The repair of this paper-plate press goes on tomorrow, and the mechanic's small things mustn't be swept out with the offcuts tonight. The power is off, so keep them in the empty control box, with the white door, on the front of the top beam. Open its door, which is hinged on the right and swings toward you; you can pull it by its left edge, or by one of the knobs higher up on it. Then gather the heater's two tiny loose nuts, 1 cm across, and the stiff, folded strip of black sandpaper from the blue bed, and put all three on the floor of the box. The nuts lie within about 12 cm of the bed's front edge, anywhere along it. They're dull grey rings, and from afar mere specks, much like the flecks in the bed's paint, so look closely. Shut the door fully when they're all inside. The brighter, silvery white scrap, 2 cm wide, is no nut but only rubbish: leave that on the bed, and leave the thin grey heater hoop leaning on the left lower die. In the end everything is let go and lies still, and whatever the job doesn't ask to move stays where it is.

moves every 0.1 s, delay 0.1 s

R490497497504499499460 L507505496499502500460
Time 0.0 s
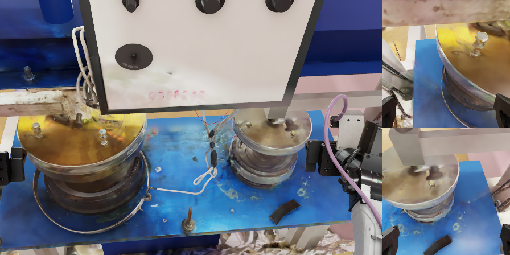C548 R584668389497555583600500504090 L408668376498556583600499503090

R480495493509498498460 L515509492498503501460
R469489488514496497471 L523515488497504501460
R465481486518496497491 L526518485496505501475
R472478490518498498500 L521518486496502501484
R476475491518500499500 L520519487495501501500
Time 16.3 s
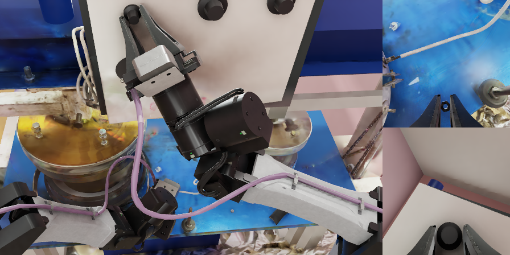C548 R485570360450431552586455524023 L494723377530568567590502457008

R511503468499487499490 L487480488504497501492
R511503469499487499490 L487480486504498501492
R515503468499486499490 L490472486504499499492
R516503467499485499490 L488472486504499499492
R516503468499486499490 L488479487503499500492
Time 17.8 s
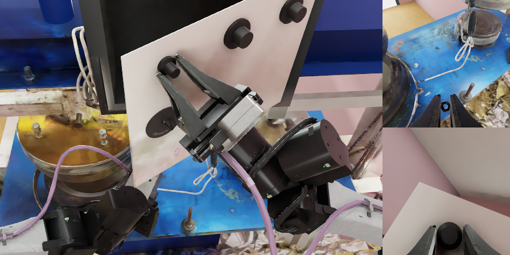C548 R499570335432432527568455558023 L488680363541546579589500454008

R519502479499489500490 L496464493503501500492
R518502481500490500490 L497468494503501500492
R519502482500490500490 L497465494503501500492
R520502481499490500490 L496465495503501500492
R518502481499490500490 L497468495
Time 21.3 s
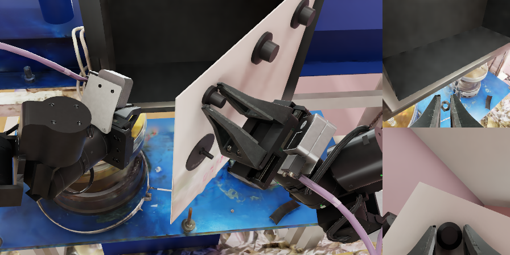C548 R510570324427433511552455572023 L484613359546525585588499452008

R512501491500495501490 L505503500
R512501491500495501490 L502501500
R512501491500495501490
R512501491500495501490
R512501491500495501490
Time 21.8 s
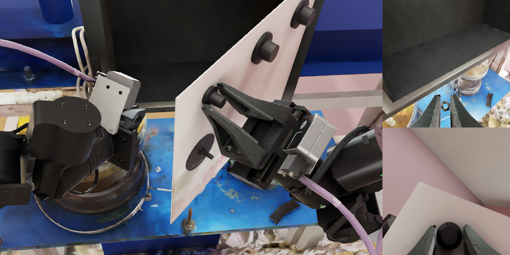C548 R510570324427433511552455572023 L485614359546526585588500452008

R512501491500495501490
R512501491500495501490
R512501491500495501490
R512501491500495501520 L506490504502500499492
R512501491500495501520 L512480508503500498492
R514502490499495502517 L520473515504500498492
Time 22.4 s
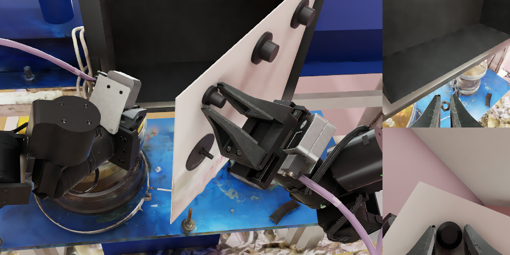C548 R510571325426433511552455573033 L486613359547525584587500451008

R513501487499495503500 L525474522503499500492
R513502486498495505500 L525484526501499502492
R514503485497495507500 L524493527500499504492
R517507486496496508500 L520507528497498507492
R520507488496497510500 L519513529495497507492
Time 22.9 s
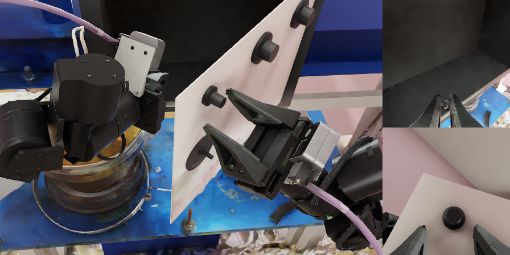C548 R512575323425435515550460577041 L495602369546521586588499453008

R523509490495497511500 L517524531493496507492
R524508492496498512500 L514532530492495507492
R523505492497498511500 L511534525491495506492
R522501493498499511500 L509528520492496503492
R519498494499499510500 L506523516494496501492
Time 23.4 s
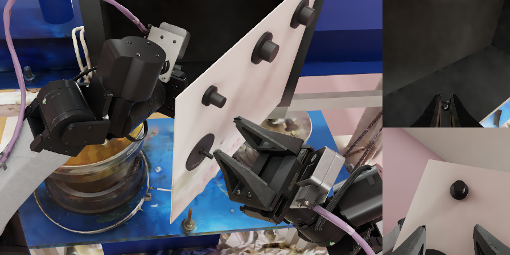C548 R515584322428434520550471581041 L500610380539530587591504458008

R516499494500499508500 L503520513494496500492
R516498494501498507500 L504519512495496499492
R516496492502497507500 L504516510496496498492
R515495491502497507500 L505517510496497499492
R513495490503497507500 L504513510497497498492
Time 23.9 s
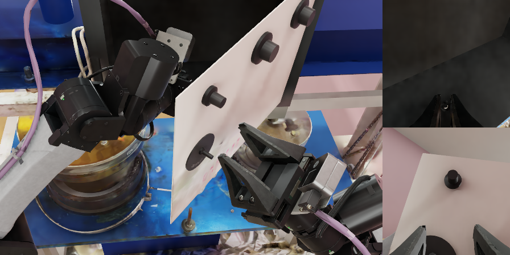C548 R517587323430433525552476582041 L501616384536536586592503461008

R512496491503497506500 L503508510498497497492
R513496491503497506500 L503509510498497497492
R514494491503497506500 L503508508498497497492
R513493490504496506500 L503507507498497498492
R512492491504497506500 L502504505499498498492
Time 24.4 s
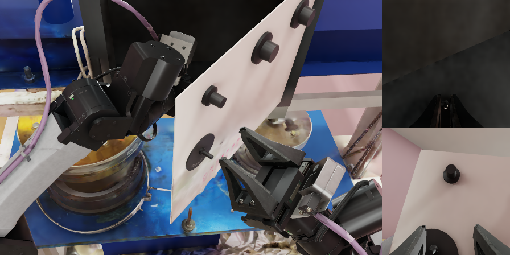C548 R517589323431433527553479582041 L501619386534538586593502462008

R511492491504497505500 L502503505499498498492
R511492491504497505500 L502503505
R510492490505496505500 L502503505
R509493491504497505500 L502503505
R506494493504497503500 L503502503
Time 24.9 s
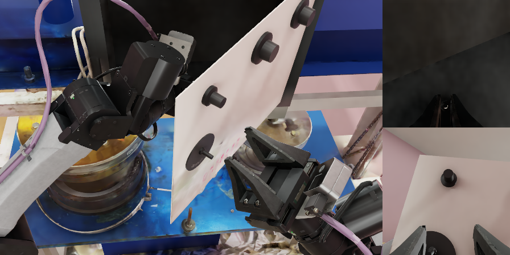C548 R519588323433431526553480582041 L501619387534538586593501463008

R502497494503498502500 L502501502
R501499497
hold
hold
hold
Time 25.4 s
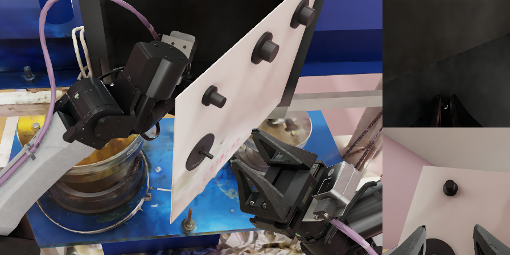C548 R521586321434428522552478583041 L502620387534538586593500464008

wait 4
L500499500500500500518
L500499500500500500518
L500500500500500500515
L499502500
L499502500
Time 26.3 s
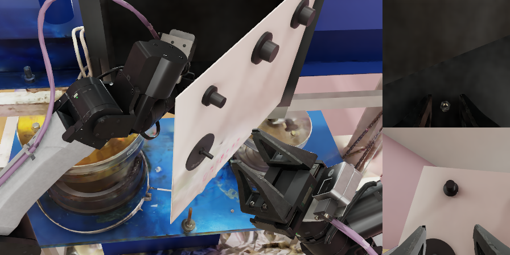C548 R521586321434428522552478583041 L502619387534537586593500464025

L500502500
L496494489501504500500
L492486478502508499500
L489479465503513498500
L485470456505516496500
L486468453505517495500
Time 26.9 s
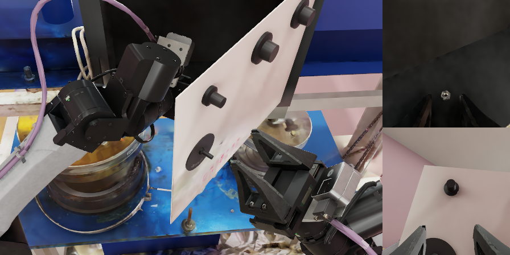C548 R520587321434428522551478583041 L500618383538538584591500459025

L492477454504518496500
L499488457503519497500
L507505459502519498500
L511512462501519497500
L515518468500517496500
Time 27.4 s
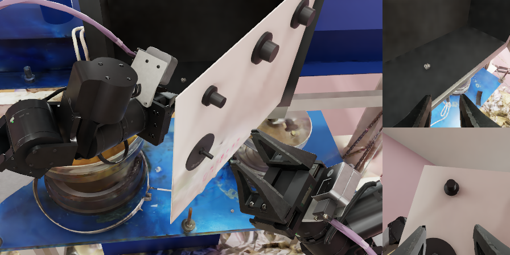C548 R520587321434428522551478583041 L498615367556534576581498441025

L518519473500515494500
L518517478500512493500
L519519482500510493500
L519518486499508492500
L520522488499508493500
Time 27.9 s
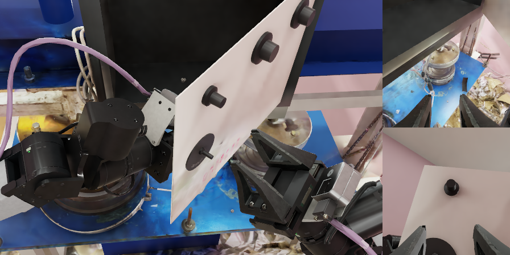C548 R520587321434428522551478583041 L504629359566537566572496431025

L515511490499506493500
L516512492499505492500
L516514493498505492500
L519525493497505493500
L515516493498504494500
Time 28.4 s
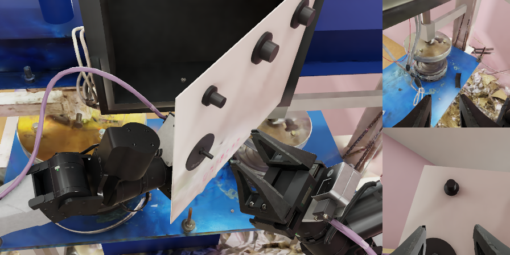C548 R520587321434428522551478583041 L511642358569538561569493428025

L516515495498503494500
L518517497498503494500
L521529498496503496500
L518525498497503497500
L519526499496502497500
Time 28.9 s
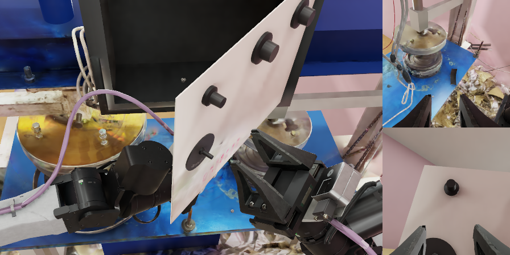C548 R520587321434428522551478583041 L516654359570540559567489427025

L519525501497502497500
L521531502496502497500
L517526500497502498500
L517526501497501498500
L518526503497500497500
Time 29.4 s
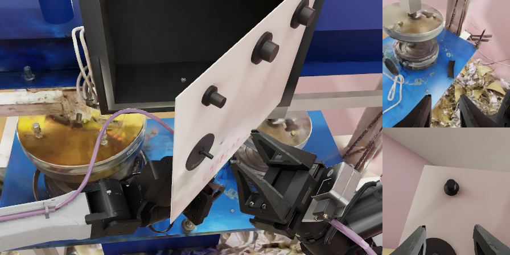C548 R520587321434428522551478583041 L522668360570544556567487427025

L520532505496500498500
L516528503496501499500
L515527505496500499500
L515527507497500499500
L517534509496499499500
